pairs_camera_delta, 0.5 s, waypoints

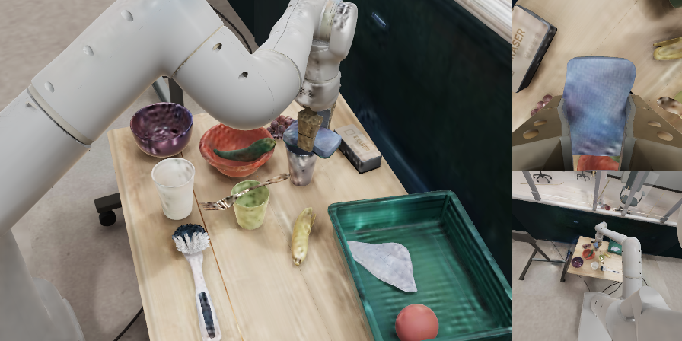R 121 -71 1332, 0 73 68, -53 58 -62, 58. Camera 971, 0 -73 -68

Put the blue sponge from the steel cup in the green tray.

position x=+4 y=-12 z=-19 grip=-41
